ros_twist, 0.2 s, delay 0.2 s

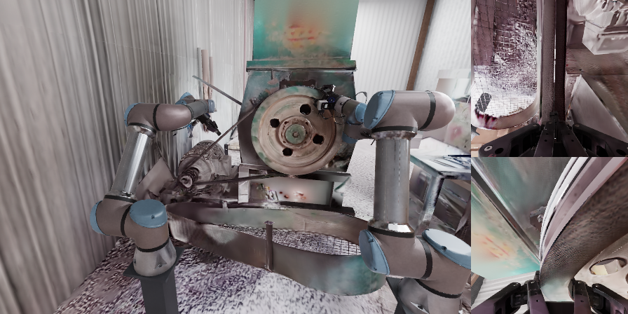R 709 -152 1078, 76 61 22, -3 38 -93, 44. L 784 403 816, 6 -68 -74, 100 1 8, 0. Camera -612 29 1160, 93 18 -33, 19 -98 0

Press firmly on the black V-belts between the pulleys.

right_twist: {linear: {x: 0.000, y: 0.000, z: 0.000}, angular: {x: 0.00, y: 0.00, z: 0.00}}
right_gripper: {position: 0.004}
left_twist: {linear: {x: -0.001, y: -0.005, z: -0.012}, angular: {x: 0.00, y: 0.00, z: 0.00}}
left_gripper: {position: 0.000}
